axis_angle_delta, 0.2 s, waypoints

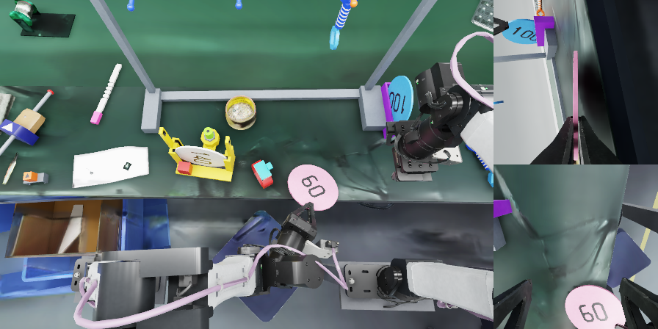R 258 -311 120, 1 -1 -100, -100 -3 -1, 75. L 160 -131 48, 81 -48 -35, -29 19 -94, 4. Camera 55 3 715, 30 2 -95, 2 -100 -2

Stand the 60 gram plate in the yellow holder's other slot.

right position: 0.0 0.0 0.0; rotation: -0.02 -1.00 0.02 0.1; gripper: 7.6
left position: 0.5 0.4 3.6; rotation: -0.03 1.00 -0.01 1.4; gripper: 0.0
